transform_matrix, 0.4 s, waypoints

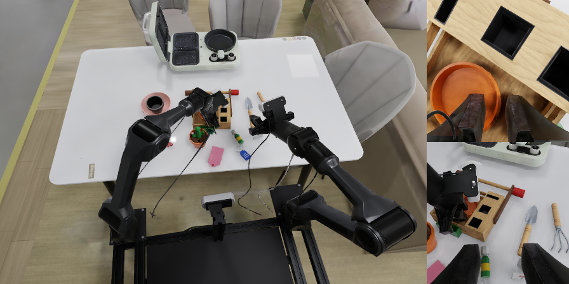R 280 -181 223, 79 31 -53, 37 -93 0, 33. L 424 -22 33, 31 -15 -94, -87 -45 -21, 16. Camera -188 3 885, 50 -3 -87, -7 -100 -1
right matrix: 0.497 0.366 0.787 0.280 0.194 -0.930 0.311 -0.181 0.846 -0.002 -0.533 0.223; gripper: 0.033
left matrix: 0.393 -0.867 0.306 0.424 -0.879 -0.452 -0.153 -0.022 0.271 -0.209 -0.940 0.033; gripper: 0.016

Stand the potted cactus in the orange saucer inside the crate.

right matrix: 0.497 0.366 0.787 0.280 0.193 -0.931 0.311 -0.181 0.846 -0.003 -0.533 0.223
left matrix: 0.524 -0.782 0.338 0.392 -0.793 -0.592 -0.143 -0.006 0.312 -0.193 -0.930 0.111; gripper: 0.020
